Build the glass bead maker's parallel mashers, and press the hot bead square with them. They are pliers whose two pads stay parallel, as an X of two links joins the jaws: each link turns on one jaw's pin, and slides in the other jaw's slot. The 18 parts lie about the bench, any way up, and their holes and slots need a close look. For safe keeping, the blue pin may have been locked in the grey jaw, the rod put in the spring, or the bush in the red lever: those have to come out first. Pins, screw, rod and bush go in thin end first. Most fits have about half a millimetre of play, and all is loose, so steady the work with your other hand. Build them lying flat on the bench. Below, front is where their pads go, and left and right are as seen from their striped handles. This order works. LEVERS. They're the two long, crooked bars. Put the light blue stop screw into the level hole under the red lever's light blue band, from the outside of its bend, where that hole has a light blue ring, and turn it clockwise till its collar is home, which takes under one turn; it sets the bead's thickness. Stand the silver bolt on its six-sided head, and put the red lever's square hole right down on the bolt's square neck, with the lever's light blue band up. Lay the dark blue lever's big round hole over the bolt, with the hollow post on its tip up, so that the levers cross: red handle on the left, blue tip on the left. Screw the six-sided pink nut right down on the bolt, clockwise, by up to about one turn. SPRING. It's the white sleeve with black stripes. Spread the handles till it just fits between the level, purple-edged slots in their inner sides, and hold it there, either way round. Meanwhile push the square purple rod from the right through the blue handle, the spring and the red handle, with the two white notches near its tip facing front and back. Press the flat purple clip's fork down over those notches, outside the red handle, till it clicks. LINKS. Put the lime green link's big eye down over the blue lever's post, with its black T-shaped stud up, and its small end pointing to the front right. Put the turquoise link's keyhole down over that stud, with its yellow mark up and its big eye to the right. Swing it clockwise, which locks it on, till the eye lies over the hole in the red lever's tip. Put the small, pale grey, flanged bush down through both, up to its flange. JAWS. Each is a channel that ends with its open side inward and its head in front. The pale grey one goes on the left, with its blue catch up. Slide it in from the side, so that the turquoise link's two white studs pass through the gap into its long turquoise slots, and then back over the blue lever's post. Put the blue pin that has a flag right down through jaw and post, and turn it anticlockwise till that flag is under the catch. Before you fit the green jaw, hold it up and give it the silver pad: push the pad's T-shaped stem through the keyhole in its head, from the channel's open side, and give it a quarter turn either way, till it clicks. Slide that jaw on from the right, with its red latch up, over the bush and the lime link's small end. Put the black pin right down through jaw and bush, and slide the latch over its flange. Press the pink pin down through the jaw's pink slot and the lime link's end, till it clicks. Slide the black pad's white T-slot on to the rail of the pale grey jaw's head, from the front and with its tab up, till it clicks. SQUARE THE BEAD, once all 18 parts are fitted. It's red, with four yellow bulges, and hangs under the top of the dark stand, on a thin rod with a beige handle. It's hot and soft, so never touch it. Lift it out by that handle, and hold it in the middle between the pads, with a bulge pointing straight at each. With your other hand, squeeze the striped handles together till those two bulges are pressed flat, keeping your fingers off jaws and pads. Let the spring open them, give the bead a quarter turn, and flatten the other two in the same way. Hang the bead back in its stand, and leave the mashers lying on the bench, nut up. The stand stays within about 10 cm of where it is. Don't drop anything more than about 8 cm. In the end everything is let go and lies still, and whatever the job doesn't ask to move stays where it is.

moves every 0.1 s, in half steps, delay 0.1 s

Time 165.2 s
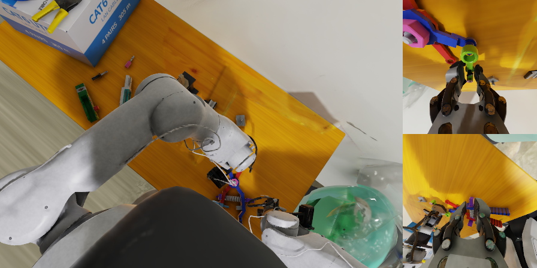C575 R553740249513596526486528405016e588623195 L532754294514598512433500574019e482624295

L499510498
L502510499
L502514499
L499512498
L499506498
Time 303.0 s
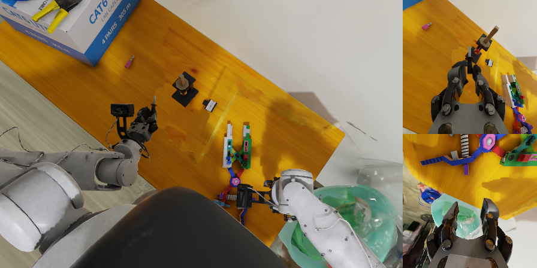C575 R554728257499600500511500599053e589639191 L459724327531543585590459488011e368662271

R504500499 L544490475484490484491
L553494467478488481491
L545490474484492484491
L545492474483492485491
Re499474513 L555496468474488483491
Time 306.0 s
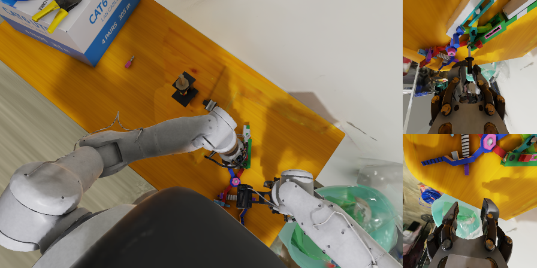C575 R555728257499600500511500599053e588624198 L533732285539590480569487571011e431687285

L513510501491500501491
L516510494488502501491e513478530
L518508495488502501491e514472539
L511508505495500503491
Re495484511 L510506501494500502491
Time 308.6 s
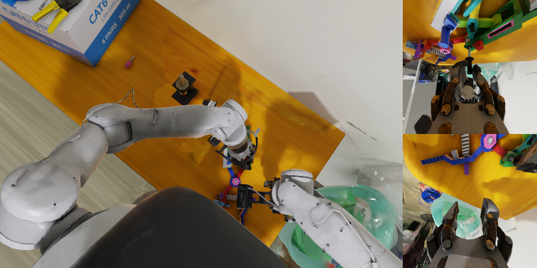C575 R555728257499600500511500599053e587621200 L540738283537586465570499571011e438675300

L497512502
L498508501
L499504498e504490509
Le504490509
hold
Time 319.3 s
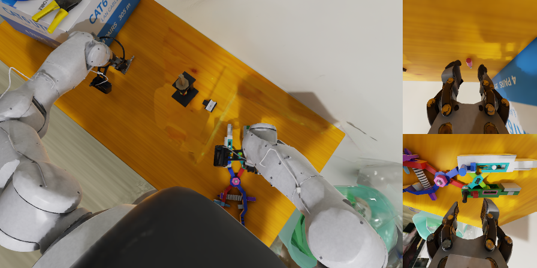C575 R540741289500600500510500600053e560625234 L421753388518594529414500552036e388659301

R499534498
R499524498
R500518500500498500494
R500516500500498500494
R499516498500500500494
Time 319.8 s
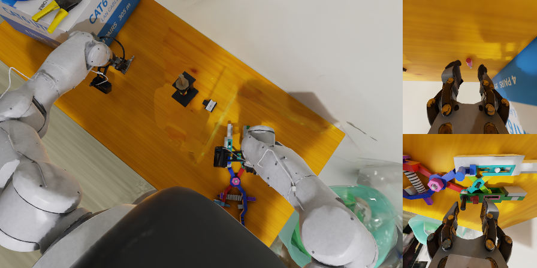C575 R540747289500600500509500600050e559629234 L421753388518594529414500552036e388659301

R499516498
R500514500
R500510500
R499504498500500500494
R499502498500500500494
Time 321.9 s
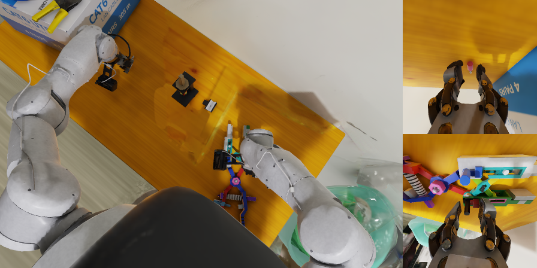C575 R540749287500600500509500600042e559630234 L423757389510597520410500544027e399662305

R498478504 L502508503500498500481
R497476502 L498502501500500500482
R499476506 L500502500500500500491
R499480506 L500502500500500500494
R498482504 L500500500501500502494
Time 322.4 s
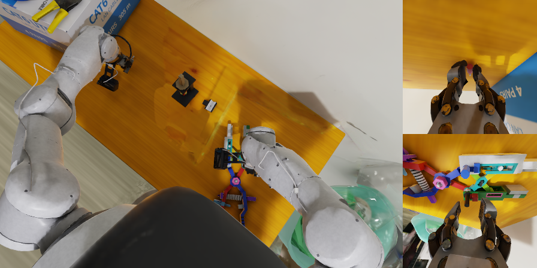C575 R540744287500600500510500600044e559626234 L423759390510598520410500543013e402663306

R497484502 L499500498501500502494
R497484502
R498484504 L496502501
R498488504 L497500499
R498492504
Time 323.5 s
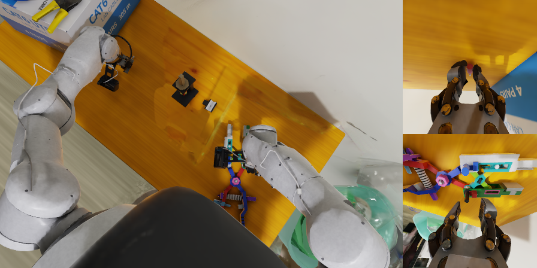C575 R540741288500600500510500600044e561623233 L423759390509597520410499544013e401662306

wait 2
R496484479509500499500 L503470498501502502490
R493468457518500498500 L505440497
R491476436522498497500 L520432494511510509490
R488490428526498495500 L532440483517518518490
R491500436517498496500 L533460478513518515490
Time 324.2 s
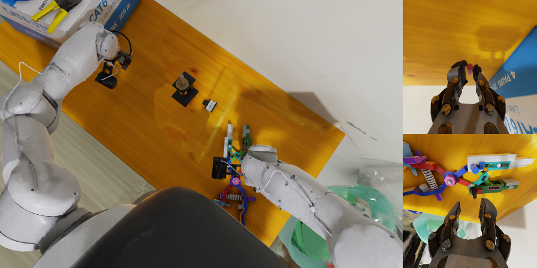C575 R538736280502599516510484598044e567617227 L425748388504597524412492546013e393659305

R492516445513498498500e532514472 L532460479514518517490
R495528453518498495500e529530476 L535452474517518522490
R492528455509500499500 L532462479512516514490
R492516474 L532462479512516514490
R501504494 L532452479517518522490
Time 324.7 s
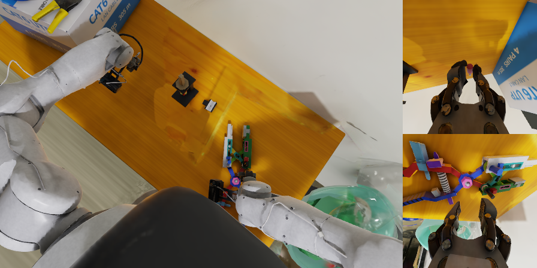C575 R536740269504596528509471595044e573618221 L432738383493593536421473555013e387654303

R502502496 L535464481512516514490
L535462481512516514490
L534448479518518519490
L534460482513514513490
L534462482513516513490
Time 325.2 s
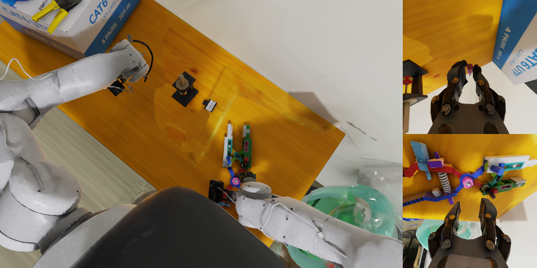C575 R536740269504596528509471595044e573619221 L439727377484586549436453561013e386651304

L539452479519522521490
L534468482512516511490
L535472481512516511490
L538458477518520519490
L553456467519526518490
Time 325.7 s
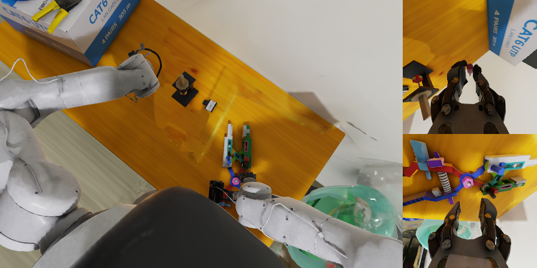C575 R537740269504596528509471595044e573619221 L445718372479575563453436561013e387650305

L554458469519528518490
L551464468521528520490
L551466468522528519490
L544462473523528520490e565370572
L547456476526528524490e643310587
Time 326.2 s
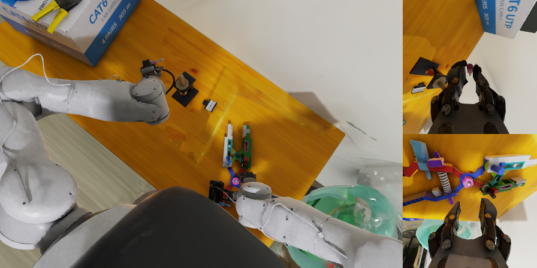C575 R537740269504596528509471595044e573619221 L457710364485561578477421557013e394644311

L543448478533534528490e684296574
L530434487542538534490e725282549
L514422500549540537490e725296520
L507412517548544540490e696324494
L493420533537530530490e626378483
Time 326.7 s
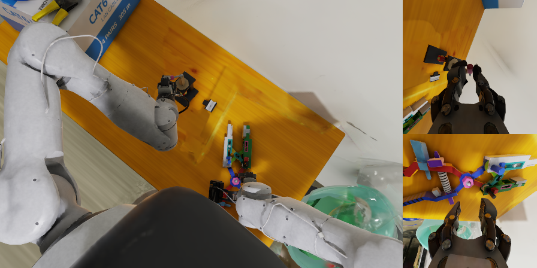C575 R537740269504596528509471595044e573619221 L471709352498551586500414551013e421622322

L493452526519512514490e548444485
L501486509507502503490
L503496501
L504496502
L503496501
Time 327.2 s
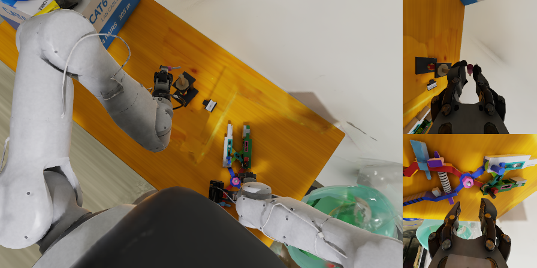C575 R537740269504596528509471595044e573619221 L470701356501540592513409539013e436608320

L503498501
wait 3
L517506489500516507490
L532514479501530516490
L536518471501534519490
L535520469501534519490e504514502
L533522471501534519490e494518506
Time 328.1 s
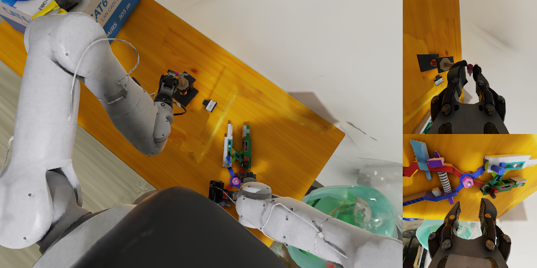C575 R537740269504596528509471595044e573619221 L477703352516539591530410533013e440608319

L529524471499532520490
L533520471502534521490
L535518469503534519490
L535520469505534518490e507510500
L534520472505534518490e504512502
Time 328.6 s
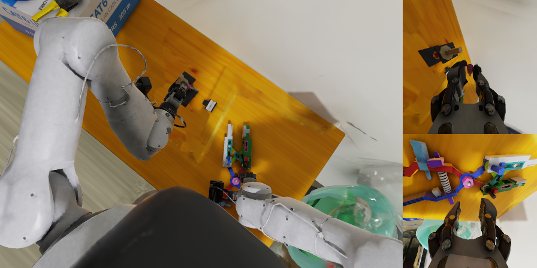C575 R537740269504596528509471595044e573619221 L486708344536542583553417518013e443609319

L530522473504532517490
L534518472507534517490
L534520472509534518490
L534520472511534517490
L533520473511534517490
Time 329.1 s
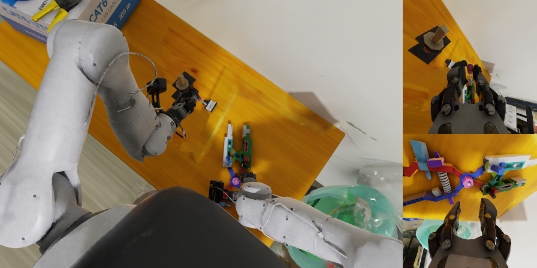C575 R537740269504596528509471595044e573619221 L496713337554543572567426494013e449611318

L533520473513534515490e520510494
L534520472513534513490e517514496
L532522472512532514490
L534520472513534513490
L537518473515534512490
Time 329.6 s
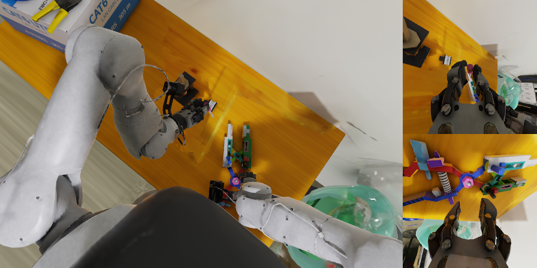C575 R537740269504596528509471595044e573619221 L505717330569544557569438464013e456613315

L533520473517534510490e514518496
L534520472518536509490e507520500
L531522474517532508490
L533520473517532508490
L534520472519534507490
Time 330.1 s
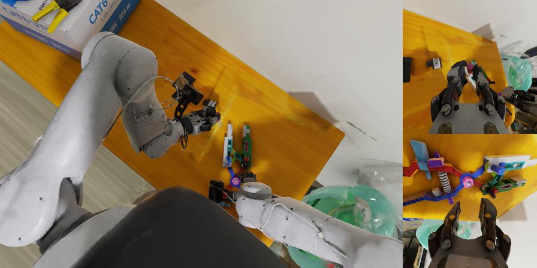C575 R537740269504596528509471595044e573619221 L514722322581542540558451435013e461617313

L534520472518534505490e508520497
L534522472518534505490e501524502
L534518475517532501490
L535518474519534499490
L533520473520534501490
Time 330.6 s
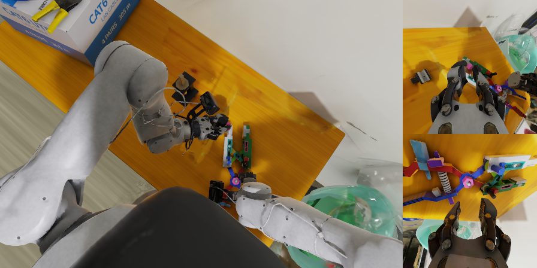C575 R537740269504596528509471595044e573619221 L523726315590540520534466413013e466622311

L534520472521532498490e507526496
L534520472519534497490e502530499
L534520475517532496490
L537518475518532495490
L520512484511520498490
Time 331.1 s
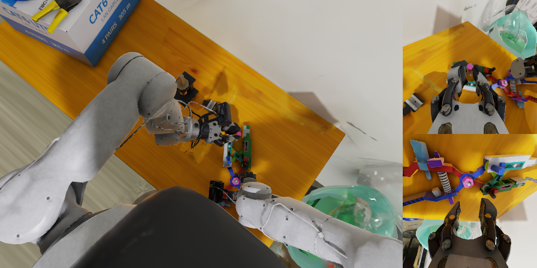C575 R537740269504596528509471595044e573619221 L533731307593536497504482402013e469628308

L515512487509516496490e497518499
L519514482512520497490e496520501
L522512486509518496490
L514504493505510497490
L509506492506510498490
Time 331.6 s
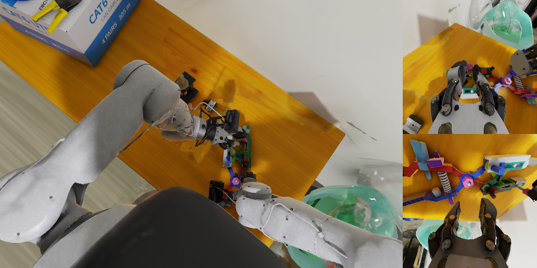C575 R537740269504596528509471595044e573619221 L538733304593534485487491401013e471633306

L509508489506512498490
L511506491506510498490
L509506492504508499490
L507506493504510499490
L507506493504510499490e495510503
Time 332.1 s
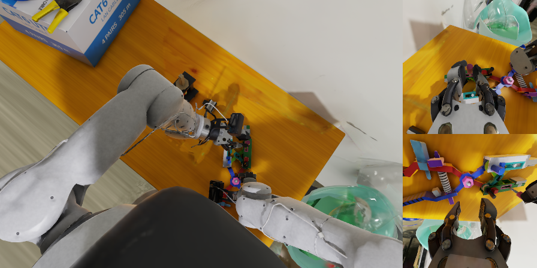C575 R537740269504596528509471595044e573619221 L540735301592534478479496402013e472635305

L507506493505508497490e493510504
L506502498
hold
hold
hold
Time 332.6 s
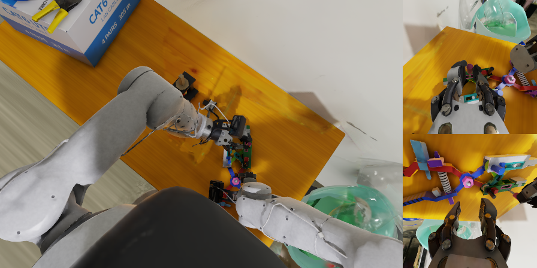C575 R537740269504596528509471595044e573619221 L541736300591534475474499403013e472637305

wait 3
L501506502
L501512502
L500516500
L500510500
L500510500
L500510500
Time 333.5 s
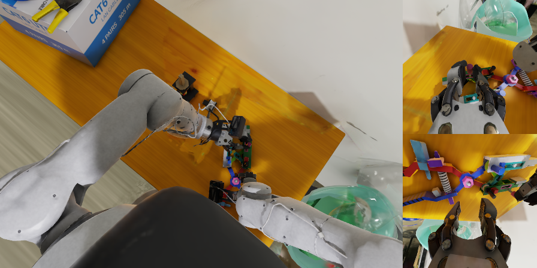C575 R537740269504596528509471595044e573619221 L542738301591533475474499403013e471639305

L499512498
L499514498
L499510498
L499504498
hold
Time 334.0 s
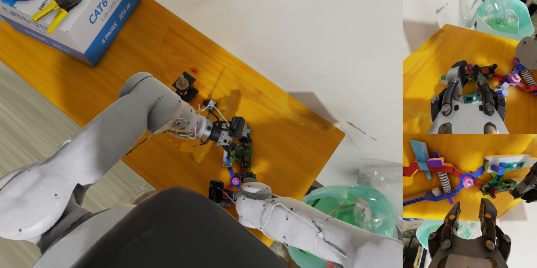C575 R537740269504596528509471595044e573619221 L542740301591533475474499403013e471642304

hold
L499506498
L500512500497500499490
L500516500
L500518500
L500516500
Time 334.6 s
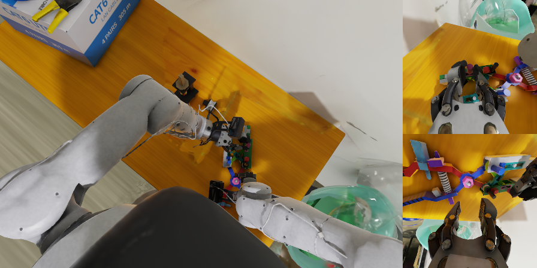C575 R537740269504596528509471595044e573619221 L542742301591533475474498403013e470644304

L499514498
L499512498
L499512498
L501514497
L501514497
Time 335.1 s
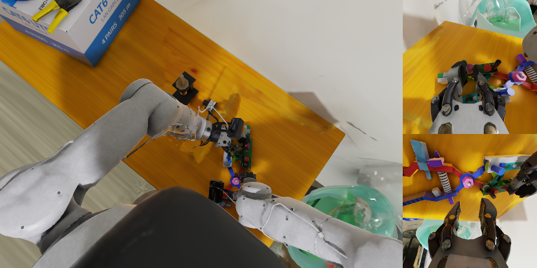C575 R537740269504596528509471595044e573619221 L542745301591532475474498403013e469647303

L501508497
hold
L499504498
L499504498
L499504498
L499502498
L499502498
L499504498
L499502498
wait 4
R502480511494510509500
R507460522488522515500
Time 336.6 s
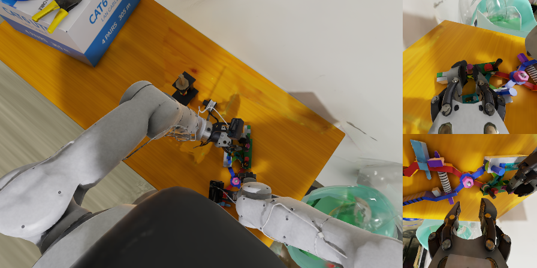C575 R536740268503596526510473596044e574618220 L542746301591532475474498403013e469649303

R511444538490526517495
R510444537488526518495
R513448537486528519494
R513450537488528518500
R513452537488528518494e509502489
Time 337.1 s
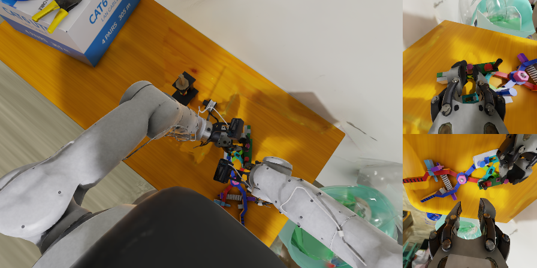C575 R538728274492599513536491593038e576614217 L542746301591532475474498403013e469649303

R512456535486526519500e507508493
R512460535487528521494
R511462534488528518500
R512466533488526518500
R510468532486526519500
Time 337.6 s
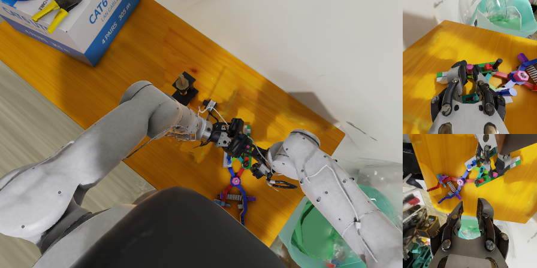C575 R541718281477597503557511581030e576615216 L542746301591532475474498403013e469649303

R510470532485528517500
R508472533485526517500
R508476533486526519495
R510480532486526519495e494534516
R510482532486526519500e492538517
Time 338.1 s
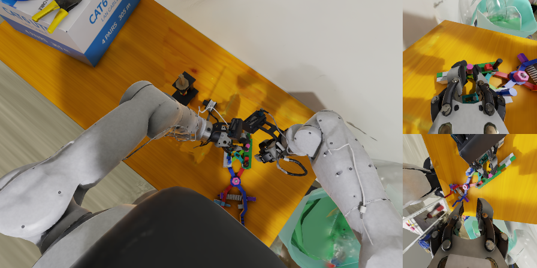C575 R543711288460592497571533562028e574618220 L542746301591532475474498403013e469649303

R505484533486528519500
R503492519492516510500 L499502498500500500514
R500498507 L499502498500500500506
R495498503
R495498503 L502494503
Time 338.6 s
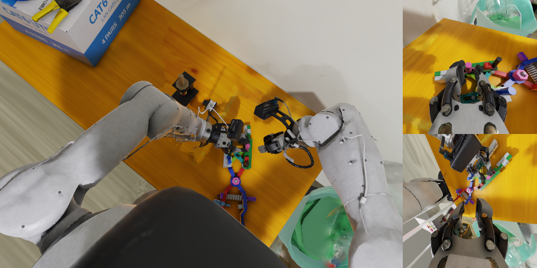C575 R545708292451587496576544548026e573624222 L541747300591533475474497403020e469649303

R497498502 L504494502
L502496503
hold
L499498503502500499513
L497498502500500500513
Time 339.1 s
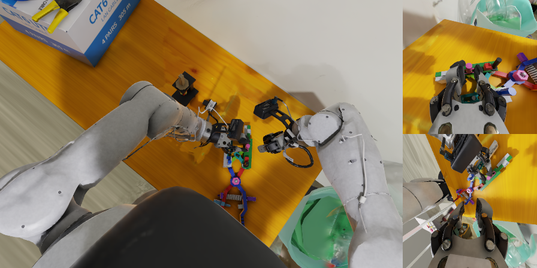C575 R545708292451587496576544548026e573624223 L541747301591532475474498403021e469648303

L475488512501502504509
L455480523503502508500
L455472544508504519508
L461466553508508530508e496410527
L482472541508506519505e493438519
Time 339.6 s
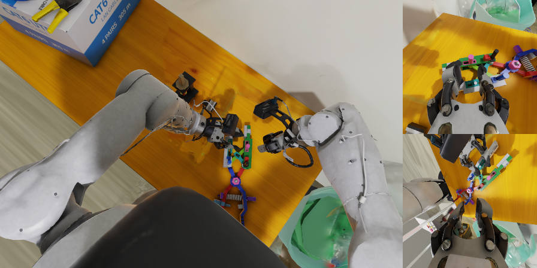C575 R545708292451587496575544548026e573624223 L533743305586543473471498404036e469640306

L485474542507504517508
L470484542507508529507
L468480560514510532511
L469488557515510533507
L469498554515510533510
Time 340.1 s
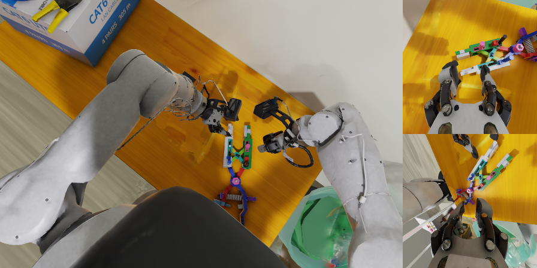C575 R545708292451587496575544548026e573623223 L526739318571564472465497406050e470624308

L471502553516510530507e501472497
Re493492504 L471508553516510530509e501484497
Re493490504 L474510554516508530506
L472520552517508532507
L472526552518508531500
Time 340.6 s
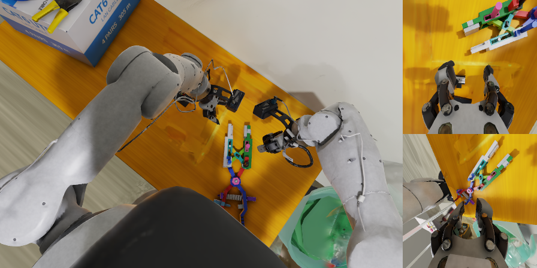C575 R544708292451587496575545548026e572623223 L517741331546586477457498410063e472620306

L474532544516508528505
L479532533513506523500
L483528526509504518500e497528502
L491518516505502511500e494518506
L495514511503502508500
